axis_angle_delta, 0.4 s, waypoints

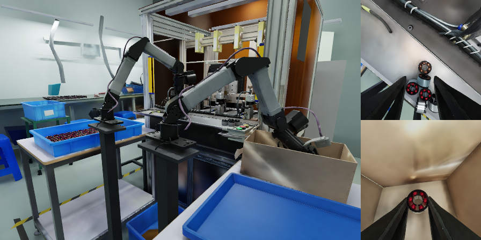R 369 -632 61, 3 -79 -61, -100 -7 3, 34. L 419 125 213, 27 27 -92, 69 -72 -1, 48. Camera -444 -705 376, 71 67 -21, 69 -73 0

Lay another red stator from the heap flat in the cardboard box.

right position: 0.2 -0.7 -1.8; rotation: -0.80 -0.48 -0.36 2.8; gripper: 0.0
left position: 1.0 -0.4 -0.8; rotation: 0.80 -0.43 -0.41 1.8; gripper: 4.9
